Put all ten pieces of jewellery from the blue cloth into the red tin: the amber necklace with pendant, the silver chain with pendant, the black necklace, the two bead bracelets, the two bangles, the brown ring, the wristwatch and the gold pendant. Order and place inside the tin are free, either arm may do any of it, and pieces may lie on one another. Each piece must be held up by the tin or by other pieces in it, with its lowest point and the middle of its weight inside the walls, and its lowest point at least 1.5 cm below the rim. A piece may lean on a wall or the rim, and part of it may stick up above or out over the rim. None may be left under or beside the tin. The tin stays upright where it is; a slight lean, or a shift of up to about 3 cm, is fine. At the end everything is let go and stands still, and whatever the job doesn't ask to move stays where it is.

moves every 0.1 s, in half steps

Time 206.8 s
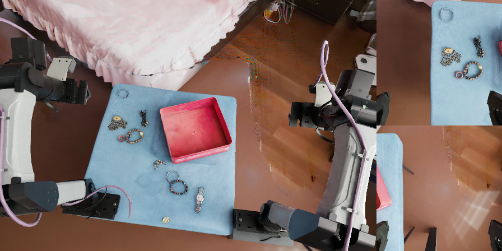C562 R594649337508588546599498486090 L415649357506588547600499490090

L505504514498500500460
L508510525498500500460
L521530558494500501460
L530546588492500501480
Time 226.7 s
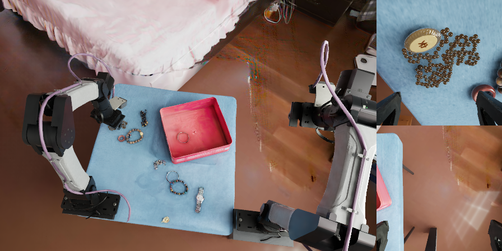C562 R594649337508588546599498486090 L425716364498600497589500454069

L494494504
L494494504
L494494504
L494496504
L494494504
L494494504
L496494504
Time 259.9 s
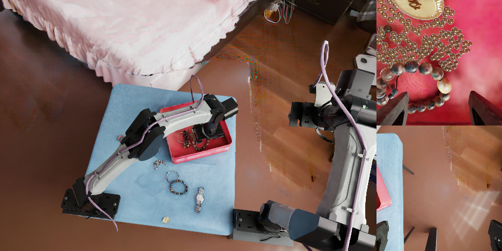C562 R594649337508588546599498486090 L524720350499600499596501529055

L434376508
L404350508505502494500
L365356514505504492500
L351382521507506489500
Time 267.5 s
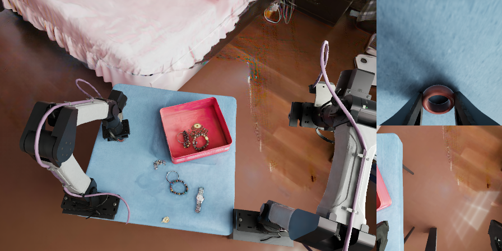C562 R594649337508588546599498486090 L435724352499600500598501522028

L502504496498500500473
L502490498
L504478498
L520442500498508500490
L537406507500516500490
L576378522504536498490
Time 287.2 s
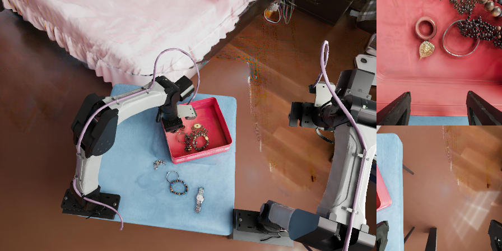C562 R594649337508588546599498486090 L487702355505600502533501406051

L451398368518478454500
L456470363518478454500
L467514376520476452500
L489550419520476454500
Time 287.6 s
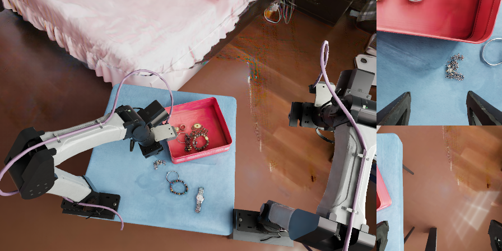C562 R594649337508588546599498486090 L475698332518598509540501408051

L510566455520478456500
L532558495521480460500
L541548513519486464500
L546518526519490468500
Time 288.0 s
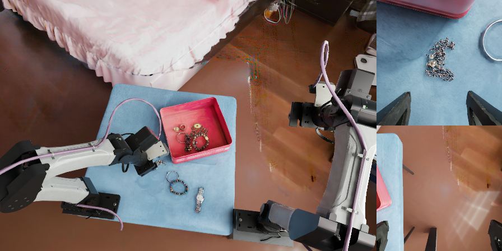C562 R594649337508588546599498486090 L470715322528595514548499412051

L547502530518492472500
L540490525514494479500
L532486519511496485500
L523484514509498489500
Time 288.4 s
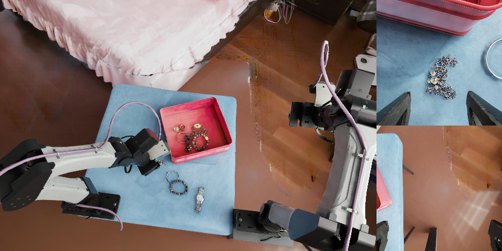C562 R594649337508588546599498486090 L473717324533592519549500413051

L519484510507498491500
L517484509507498491500
L517486509505498492500
L515486509505498492500
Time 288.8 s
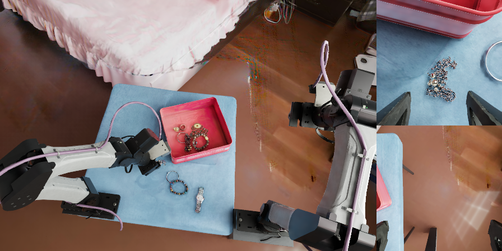C562 R594649337508588546599498486090 L474716324534592519549500413051

L515486509505498492500
L513486509505498494500
L513486509505498494500
L513486509505498494500
L513486509505498494500
L513486509505498494500
L513486509505498494500
L511488507505498494500
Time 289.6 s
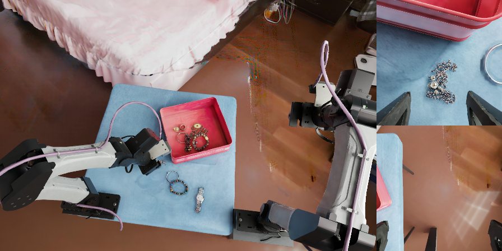C562 R594649337508588546599498486090 L475716325535592520550500413051

L508488505504500496500
L506490503
L504492504
L504492504
L504492504
L504492504
L504492504
L504492504
L504492502
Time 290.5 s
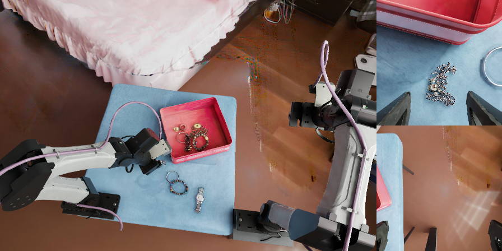C562 R594649337508588546599498486090 L475715325536591520550500413051

L504494502
L504496502
L502496502
L502496502
L504508504502504498500
L506520505502506498500
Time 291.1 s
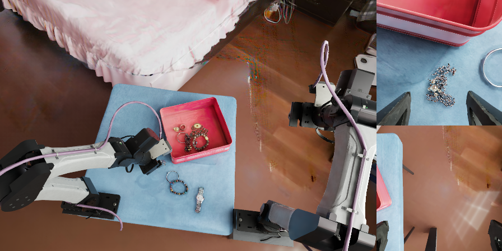C562 R594649337508588546599498486090 L476715326537590521550500413051

L506532505502508500500
L500548500500506502500
L496550494498506504500
L494544495
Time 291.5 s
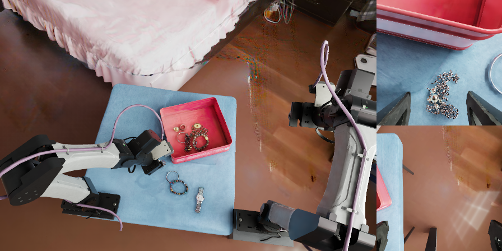C562 R594649337508588546599498486090 L477719326537590521548501412051

L498532496
L496528496
L494522495
L491520493
